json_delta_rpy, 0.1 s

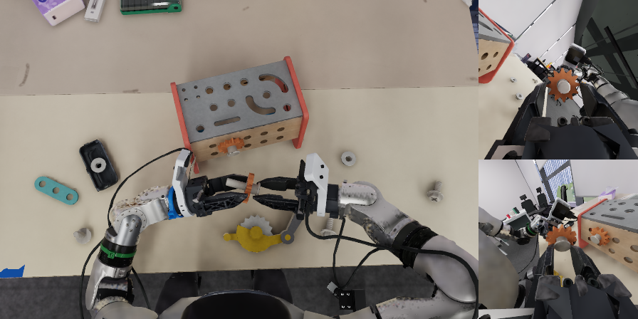R 224 -52 186, 17 97 -19, 91 -22 -35, 24. L 230 -21 186, 13 -96 27, -66 12 74, 51. Camera 103 -6 847, 26 -1 -97, -2 -100 1

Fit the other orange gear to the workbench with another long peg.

{"right": {"position": {"x": -0.9, "y": 1.5, "z": 0.2}, "rotation": {"roll": 0.2, "pitch": 0.4, "yaw": 0.2}, "grip": 0.00}, "left": {"grip": 0.13}}
